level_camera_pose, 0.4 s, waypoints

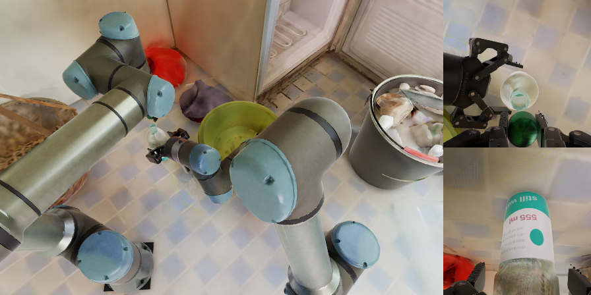R -221 813 498, -60 59 54, -68 -1 -74, 88. L -221 678 516, 0 100 0, -88 0 47, 32. Camera 918, 0 86 50, 100 0 0
R445703374440559554432499426088 L445669379500600500412500547032

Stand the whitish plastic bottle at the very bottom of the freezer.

R444703375440559555432499426088 L445669379500600500412500547000
